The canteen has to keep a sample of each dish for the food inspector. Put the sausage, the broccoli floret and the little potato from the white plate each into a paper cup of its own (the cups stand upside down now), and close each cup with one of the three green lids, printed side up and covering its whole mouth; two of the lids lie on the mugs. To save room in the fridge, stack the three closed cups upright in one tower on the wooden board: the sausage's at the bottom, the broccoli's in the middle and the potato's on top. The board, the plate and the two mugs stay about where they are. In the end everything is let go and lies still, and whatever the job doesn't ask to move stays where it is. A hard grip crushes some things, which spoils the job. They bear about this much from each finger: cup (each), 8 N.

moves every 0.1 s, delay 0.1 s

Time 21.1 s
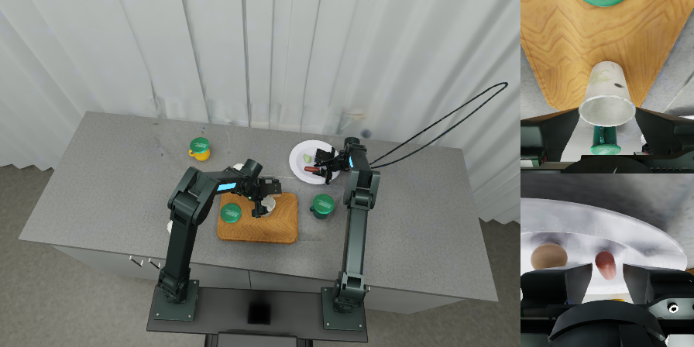C559 R557785421434573519475502403036 L509767377550587505494497600072

R499502500
hold
hold
hold
R500500500500500499474 L500500499500501500514
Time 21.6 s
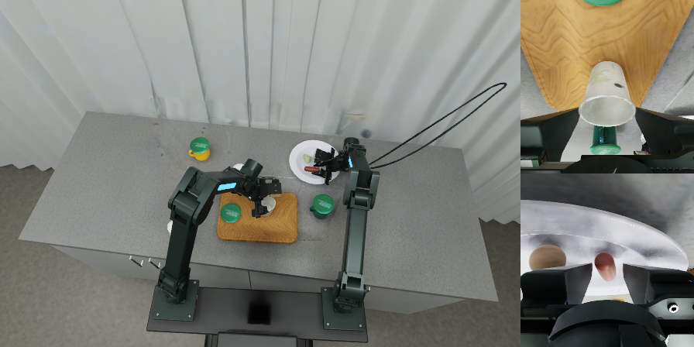C559 R557786421434573518475502403036 L509767377550586505494497600072

R500500500500500499474 L500500499500501500514
R501500500500500499484 L500500500500500500510
R501500499500500500494
hold
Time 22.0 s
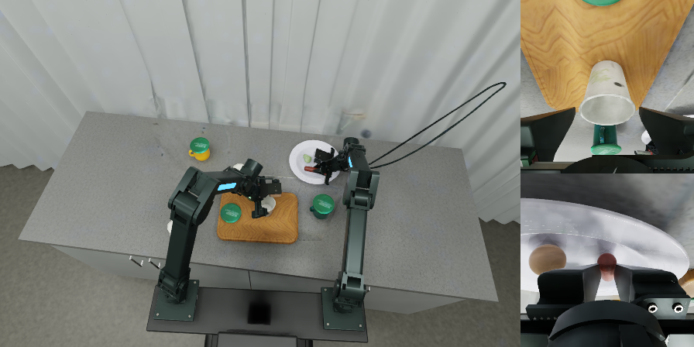C559 R556786421434573518475502403013 L509767377550586505495497600085

hold
hold
R501499500500500500506
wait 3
R500489500 L497491499
R500479500 L495482499
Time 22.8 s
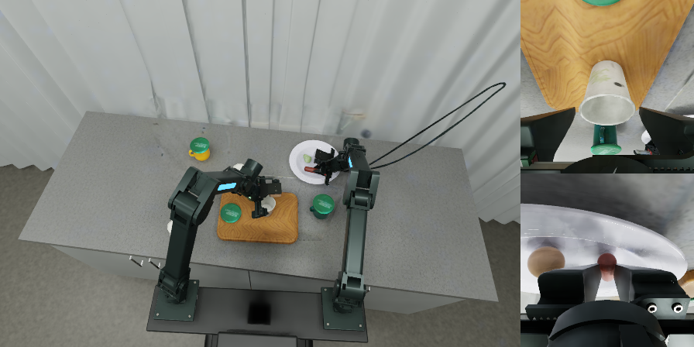C559 R556786420434573518475501403013 L509767377550586505495497600085

R492473494497503494500 L485485497500493499500
R485473487493507488500 L474494496500486498500
R477479482492509486500 L466507495500484498500
R473483481494508488500 L466511498502486497500
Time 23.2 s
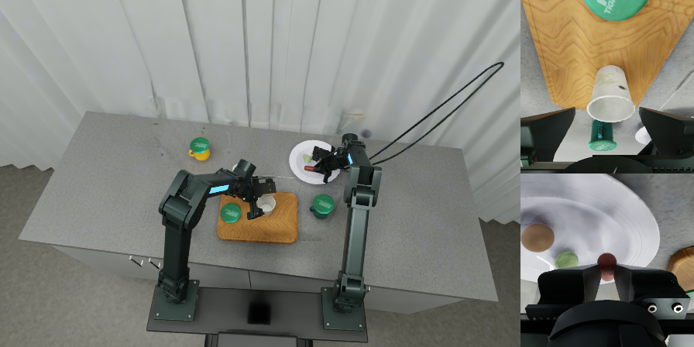C559 R552775415444582515470497405013 L501764375550586510483498598085

R475487480494508489500 L466513499503487497500
R484491487496507492500 L476508500502491498500
R482489487497507492500 L477508500502491498500
R480488483496507491500 L472510498502490497500
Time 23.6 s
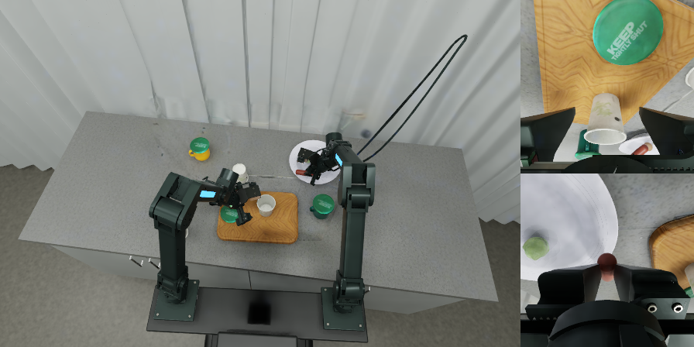C559 R544772407455589512462494408013 L490769374550585518470498595085

R475485480495507490500 L465513496502488498500
R480488487497506493500 L475508499502491498500
R483489485496507492500 L477507500503492498500
R481488480495508490500 L472510498503490497500
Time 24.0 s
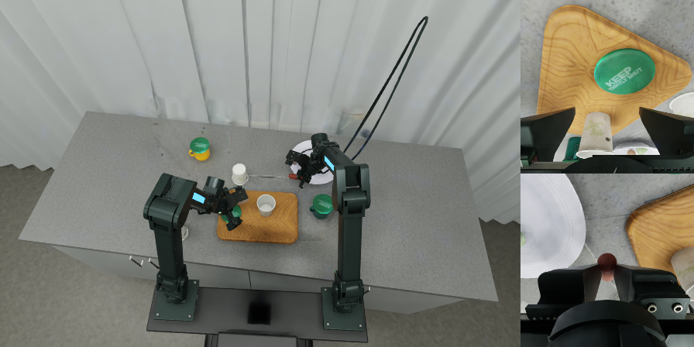C559 R536767400466594509455493411013 L478773373549583525458498591085

R474484477494508489500 L465514495502488498500
R480488484496506493500 L476509498502491498500
R484490483496507493500 L486504500502493498500
R483488480495508491500 L490502501502493498500
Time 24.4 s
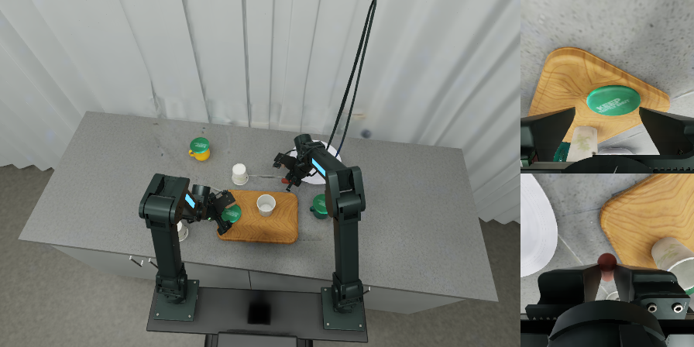C559 R528763393477597505448492415013 L468777372548582532447498585085

R474484476494508489500 L488504499501491498500
R479487483496506492500 L491503500501493499500
R483488484497507492500 L496501500501496500500
R482486482496508491500 L498499501
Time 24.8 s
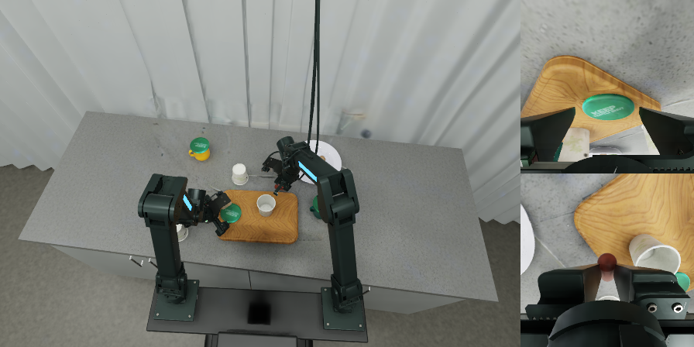C559 R520758385489599499442492419013 L466779371547581536440498580085

R475483477495508490500 L498500500
R481487483497506492500 L498500500
R487493484496507492500 L498500500
R489496486496507491500
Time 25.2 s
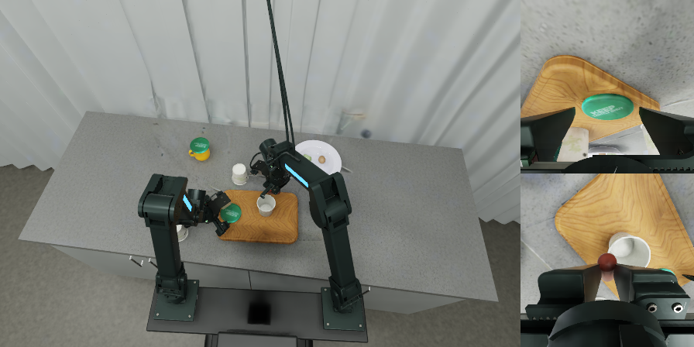C559 R512753378498600494436494423013 L465779371546581536440498580085

R486497486496506492500
R487498487496505493500
R491498491497505494500
R495499494498504495500
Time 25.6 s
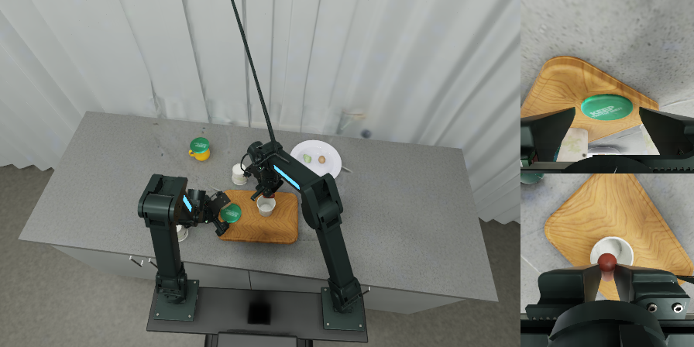C559 R507751373505599488432495427013 L465779371546581537440498580085

R497504497499503496500
R499507499499502496500
R499509499499502496500
R499509500500502496500
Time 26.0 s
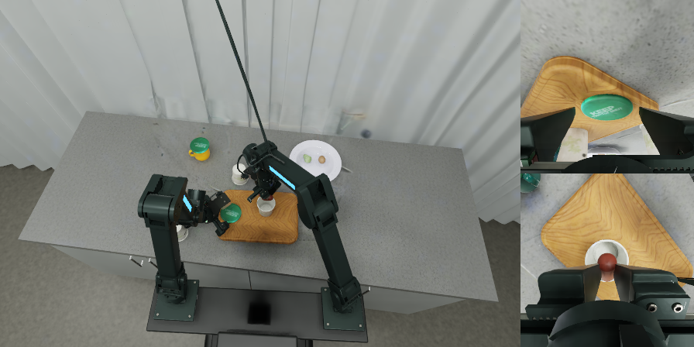C559 R506753371509598485430496429013 L465779371545581537440498580085

R498509500500502496500
R498507501500502497500
R499504501
hold
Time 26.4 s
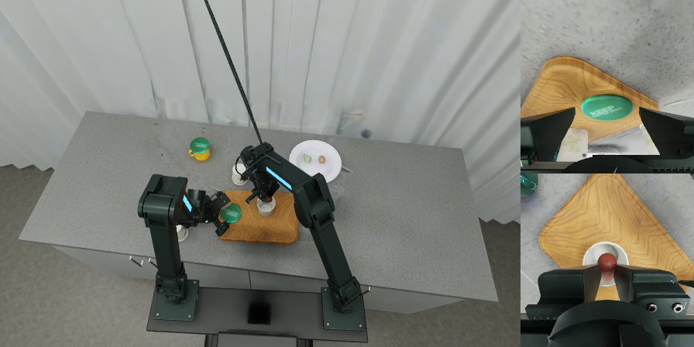C559 R505755371511598484428497430013 L465779371545581537440498580085

hold
hold
hold
hold
hold
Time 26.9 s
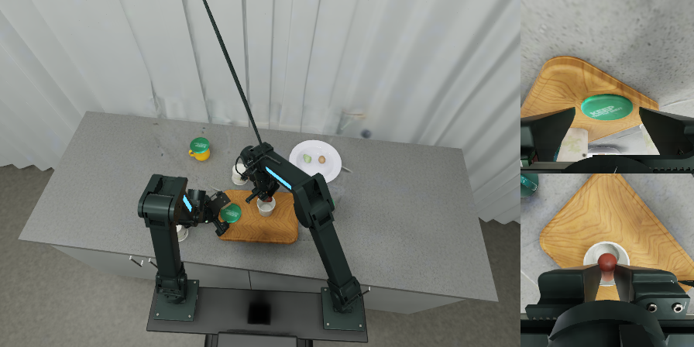C559 R505755371512598484428498431013 L465779371546581537440498580085

hold
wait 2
R499505501 L501503501
R498510502 L503506501
R498519503 L507509504
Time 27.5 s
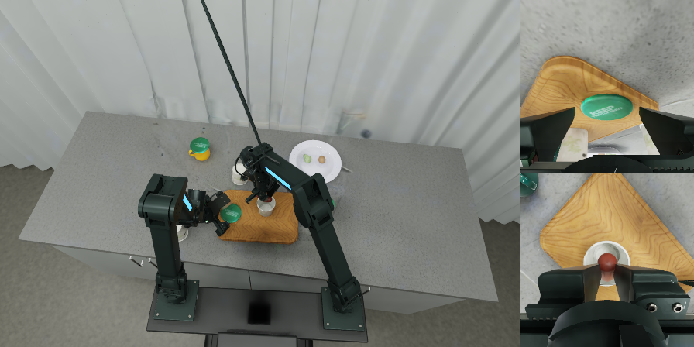C559 R505757372512598484428498431013 L466779371546581537440498580085

R499524502 L510509507
R500517500 L507506506
R501515501 L505503505
R501515501 L506501505
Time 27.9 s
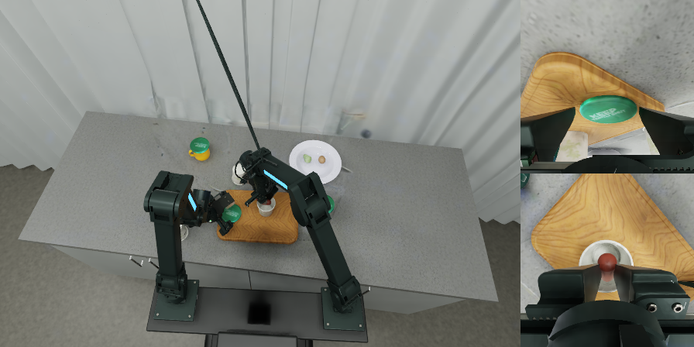C559 R504763372512598485428498431013 L468782373546581537440497580085

R501517500 L507501506
R501511500 L504502503
R501509501 L501503500
R501509500 L499504498
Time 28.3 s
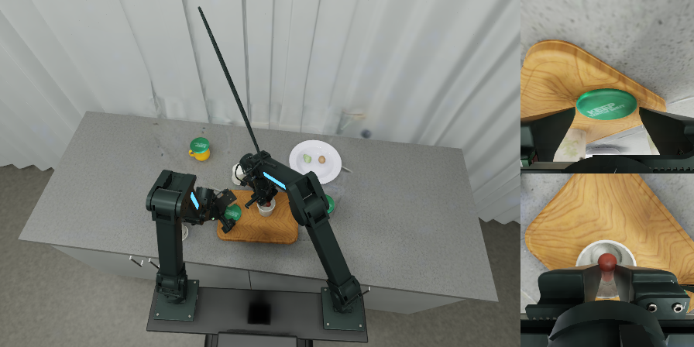C559 R504768372512598485428498431013 L470781375546581538440497580085

R502510499 L500503498
R502509500 L499503499
R501509500 L500503499
R502509500 L500503500
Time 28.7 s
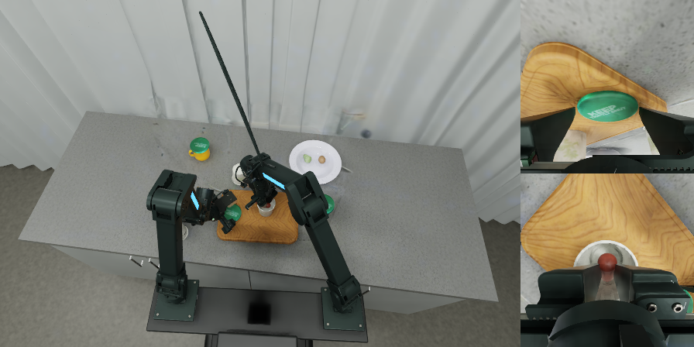C559 R504771372512598485428498431013 L470782375546581537440497580085

R502507499 L500502500
R502504500
R502502500
R502501500
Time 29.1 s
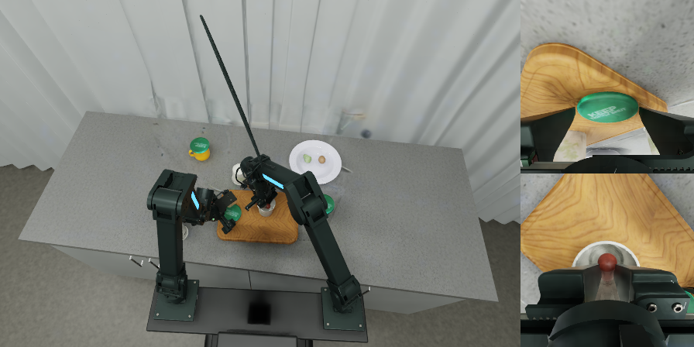C559 R504772372512598485428498431013 L470782375546581537440497580085

hold
hold
R501501499500499500514 L500501500500500500492
R501501499500499500512 L500500500500500500492
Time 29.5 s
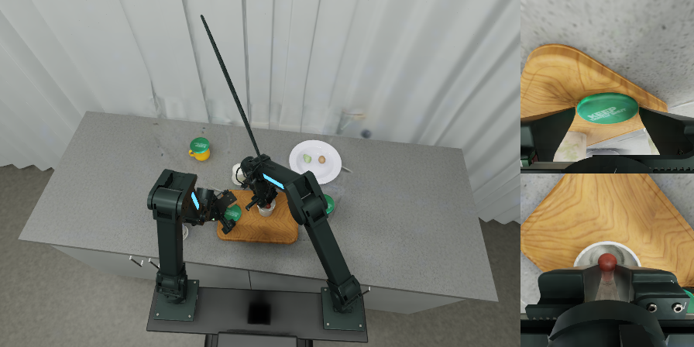C559 R505773372512598485428498431017 L470783375545581537440498580083

R500500500500500500508 L500500500500500500494
L500500500500500500494
L500500500500500500494
L500500500500500500504
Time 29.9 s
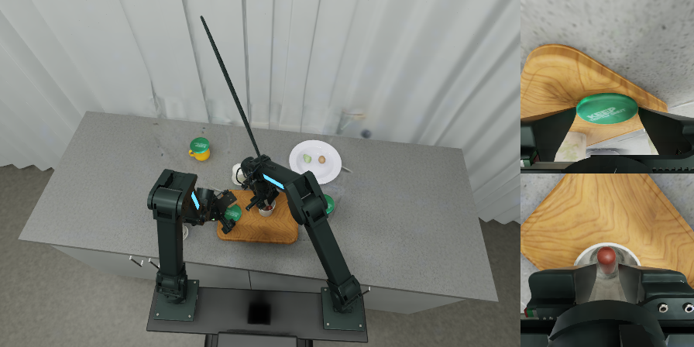C559 R505773372512598484428498431025 L470783375545581537440497580083

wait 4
R500485499
R500470499
R500473500
R495477506504495506500
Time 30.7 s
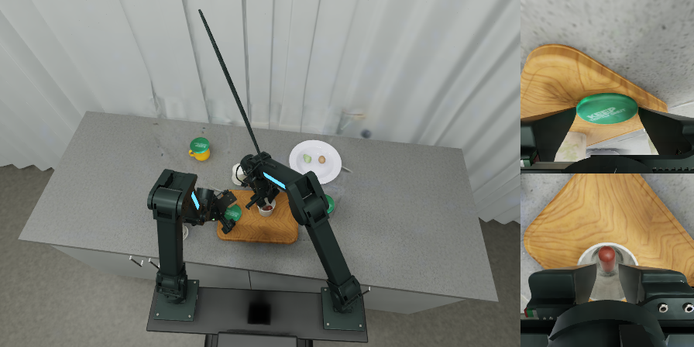C559 R505766373512598485428498431025 L470783375545581537440497580083

R493481510506491510500
R485485523508488515514
R478492532509487517514
R484498522506491512508
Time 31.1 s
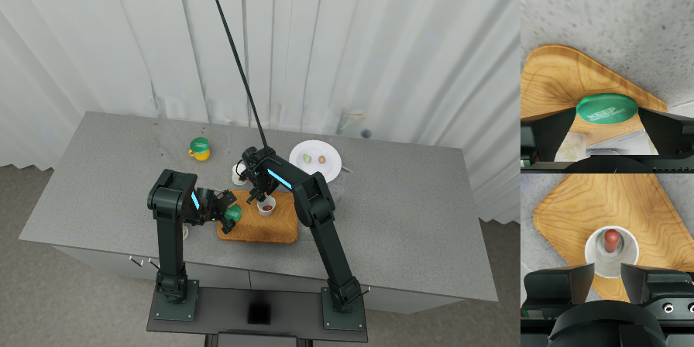C559 R502761378502600493436496423034 L470783375545581537440497580083

R483500522506491512513
R479500526507489514513
R483500522506491512508
R482499523506491512513 L500494500
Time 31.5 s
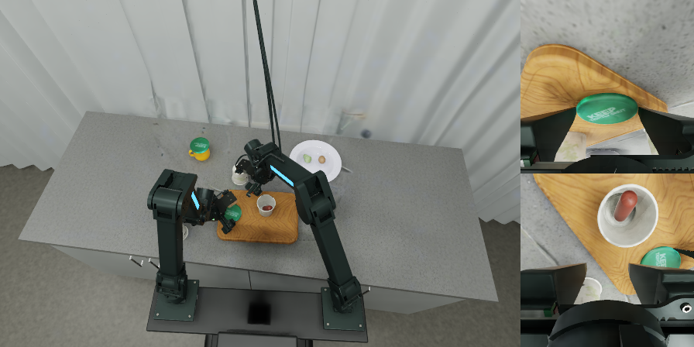C559 R497761388486599502447494416051 L470783375545581537440497580083

R478499527507488514512 L500488500
R482500522505491512507 L500490500
R483499523506491512513 L505483499499498500500
R479498527507489514512 L510473498499497500500
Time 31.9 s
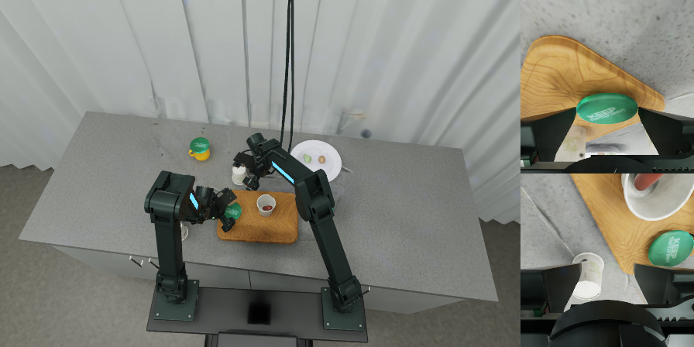C559 R492761396474596506457494410067 L470778375545581538439497579083

R482499521506491512507 L508478500
R486499517505492510512 L511480499499497500500
R485498516504492510512 L515477499498496501500
R482498520505491512507 L522468502500496500500
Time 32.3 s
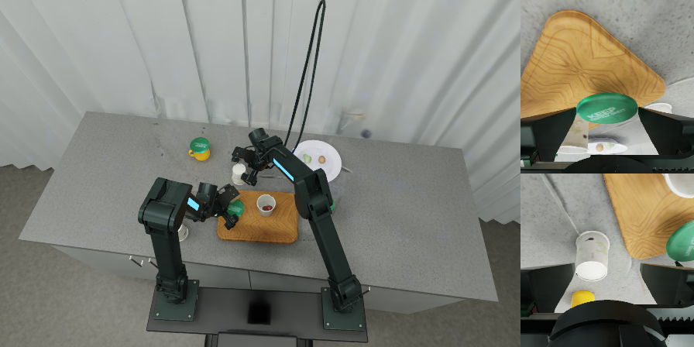C559 R487760404461592509467496406084 L476769375544581539437497577083

R487499515504493509500 L515477501499497500500
R487504514505492510500 L517481501498496500500
R485507516506490512500 L523480501499495500500
R486508516506491512500 L524479502500496500500
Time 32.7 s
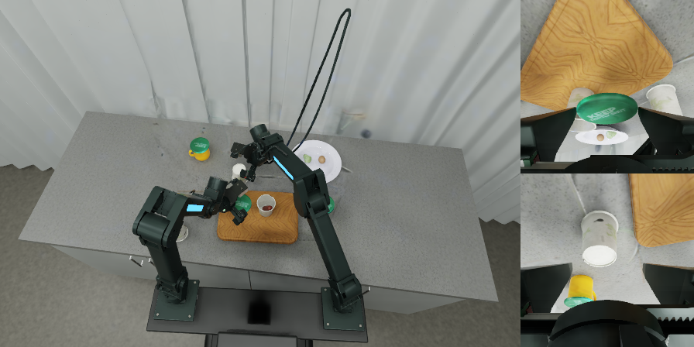C559 R483762410450586511476498403085 L484760376543581540434498575083

R491511509504493509500 L526485504500494500500
R493512504503495507500 L528490504499494500500
R494509501502496506500 L521493503500495500500
R496506500501498504500 L517500503500496500500
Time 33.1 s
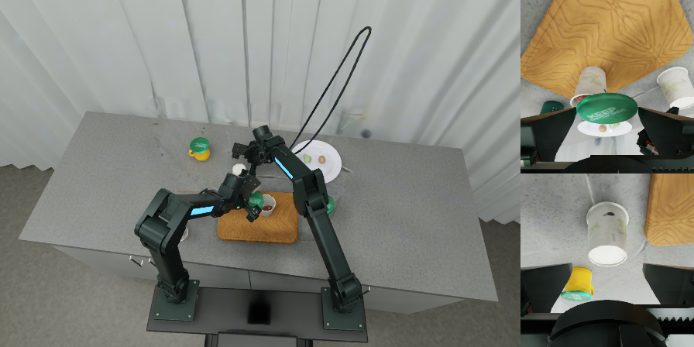C559 R481766412444582511482501402085 L494755376542580542431499573083

R497501500501499503500 L516505504500495501500
R496500500 L518505504500496500500
R496498500 L516502505501497499500
R496497501 L510501505501497499500
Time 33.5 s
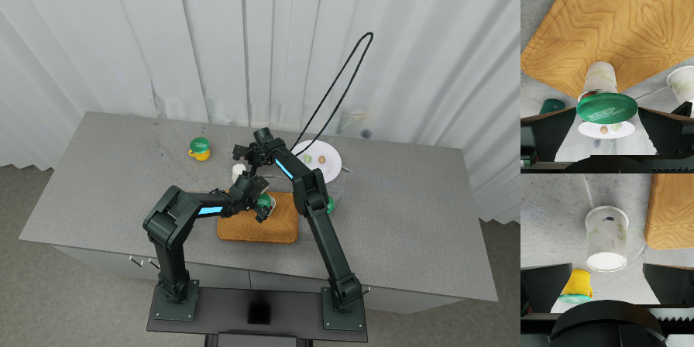C559 R481767412443581511482501402085 L500758376540581542429499570082

R497498500 L508502505502497500500
R498498500 L507502505502497500500
L507502505
L507502505501498499500
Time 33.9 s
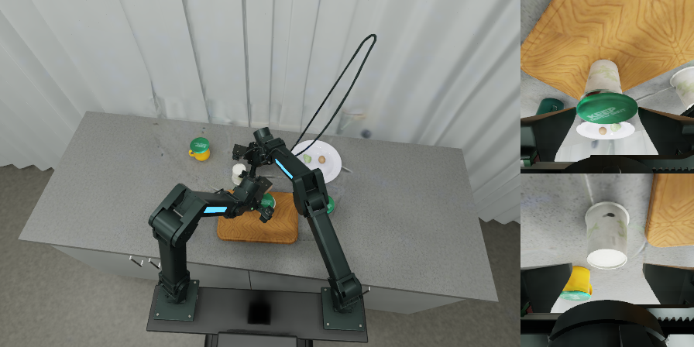C559 R481767412442580511483501401085 L502760377538581544427498568082

L507502505501497499500
L507502504
L505500504
L502499504
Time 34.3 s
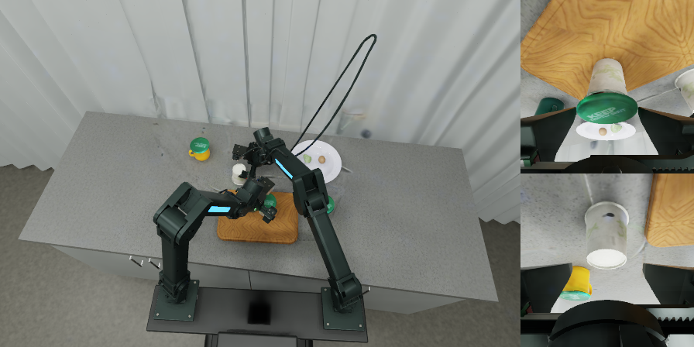C559 R481767412442580511483501401085 L504761377538581544426499567082

L501498504
L501498504
L501498504
L500498503
L500499502
